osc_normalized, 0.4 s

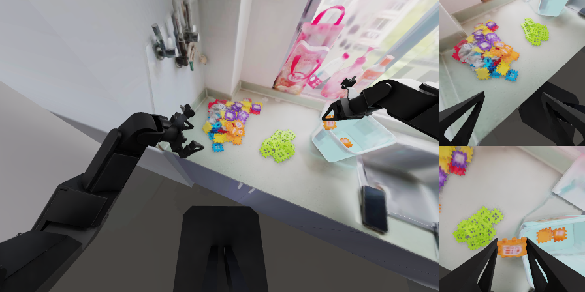R 571 -426 165, 32 7 -94, 12 -99 -3, 47. L 470 108 163, 34 -63 -70, -89 -47 -1, 99. Base. Camera 218 23 531, 51 0 -86, 1 -100 1

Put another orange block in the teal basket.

[-0.005, -0.713, 0.026, -0.020, -0.087, 0.206, 0.15, 0.000, 0.000, 0.000, 0.000, 0.000, 0.000, -0.98, 0.000, 0.000, 0.000]
